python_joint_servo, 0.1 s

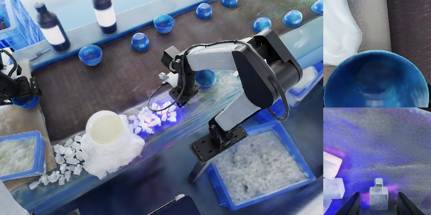R joints 9 81 38 -47 0 -7, 196 -280 16, -1 0 -100, 27 -96 0, 38. L joints -9 129 107 -54 0 0, 490 235 54, 24 -4 -97, -15 -99 0, 98. Camera -121 -4 712, 42 -24 -87, -50 -87 0
right.servo_j([0.150, 1.415, 0.666, -0.828, 0.000, -0.121])
right.gripper.move(0.038)
left.servo_j([-0.151, 2.255, 1.872, -0.944, 0.005, -0.001])
left.gripper.move(0.098)

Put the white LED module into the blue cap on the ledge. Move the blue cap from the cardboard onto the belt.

right.servo_j([0.145, 1.414, 0.666, -0.830, -0.002, -0.122])
right.gripper.move(0.037)
left.servo_j([-0.149, 2.252, 1.867, -0.938, 0.006, 0.001])
